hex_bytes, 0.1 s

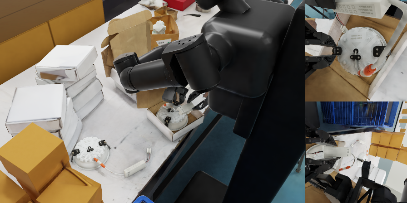R 184 901 904, -79 46 -40, -56 -29 78, 35. L 132 974 1008, 10 97 22, -91 0 41, 24. Camera 1040, 0 70 72, 100 0 0

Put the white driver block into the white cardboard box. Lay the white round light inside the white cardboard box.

7B280C85D7D67ED814FFF805811831800800800FFF
